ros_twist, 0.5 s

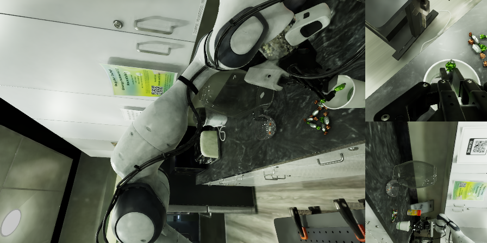R 427 -324 143, -36 43 -83, 79 62 -1, 14. Camera 131 -597 552, 54 83 -13, 0 -16 -99

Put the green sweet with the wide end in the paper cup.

twist: {linear: {x: -0.002, y: 0.004, z: -0.057}, angular: {x: 0.00, y: 0.00, z: 0.00}}
gripper: {position: 0.003}
